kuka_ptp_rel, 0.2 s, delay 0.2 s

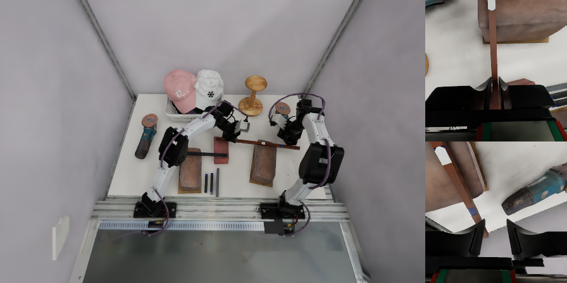R joints -11 98 81 -63 -12 -75, 337 -367 125, 21 16 -96, 90 -43 12, 52. L joints -39 134 116 -48 40 54, 355 -93 87, -15 -71 -69, -98 21 1, 14. Camera -178 15 964, 51 2 -86, 1 -100 -1

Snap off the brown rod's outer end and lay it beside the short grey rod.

R: PTP_REL {A1 -0.82, A2 0.12, A3 0.93, A4 -2.53, A5 -0.36, A6 -2.98}
R: GRIP(45.3)
L: GRIP(0.0)
